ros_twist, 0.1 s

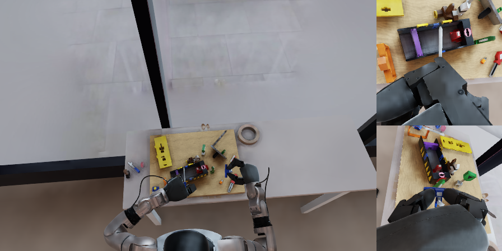R 308 -182 149, 30 75 -59, 90 -2 44, 13, tips -11 67 124, -10 88 122, -47 34 57. L 254 10 128, 29 -27 -92, 5 -95 30, 11, tips 22 69 118, 27 87 123, 51 33 44. Camera -41 -21 1173, 49 0 -87, -3 -100 -2

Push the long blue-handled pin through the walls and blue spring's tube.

right_twist: {linear: {x: 0.000, y: 0.000, z: 0.000}, angular: {x: 0.00, y: 0.00, z: 0.00}}
right_gripper: {position: 0.000}
right_thumb: {thumb_x: 0.000, thumb_y: 0.000, thumb_z: 0.000}
right_index: {index_x: 0.000, index_y: 0.000, index_z: 0.000}
right_middle: {middle_x: 0.000, middle_y: 0.000, middle_z: 0.000}
left_twist: {linear: {x: -0.028, y: -0.042, z: -0.021}, angular: {x: -0.09, y: -0.06, z: -0.04}}
left_gripper: {position: 0.000}
left_thumb: {thumb_x: 0.000, thumb_y: 0.000, thumb_z: 0.000}
left_index: {index_x: 0.000, index_y: 0.000, index_z: 0.000}
left_middle: {middle_x: 0.000, middle_y: 0.000, middle_z: 0.000}
